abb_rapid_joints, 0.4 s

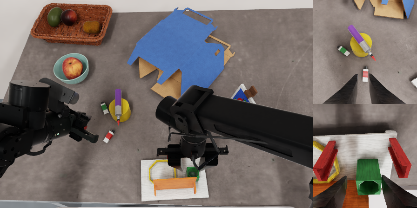R joints 50 107 77 -69 -11 49, 173 -55 63, -26 0 -96, -1 -100 0, 42. L joints -16 58 53 -45 7 11, 266 205 188, 56 -28 -78, -49 -87 -3, 13. Camera -1 1 710, 50 5 -87, 0 -100 -5
T_ROB_R: MoveAbsJ [49.8,106.9,77.4,-69.5,-10.9,48.9], vmax, fine, tool0;
T_ROB_R: g_MoveTo 42.1;
T_ROB_L: MoveAbsJ [-16.4,58.3,52.9,-44.5,7.0,11.3], vmax, fine, tool0;
T_ROB_L: g_MoveTo 13.0;

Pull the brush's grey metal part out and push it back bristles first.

T_ROB_R: MoveAbsJ [45.2,95.8,78.6,-74.9,-9.2,40.6], vmax, fine, tool0;
T_ROB_R: g_MoveTo 41.8;
T_ROB_L: MoveAbsJ [-17.6,67.5,60.8,-49.7,5.6,35.2], vmax, fine, tool0;
T_ROB_L: g_MoveTo 40.8;
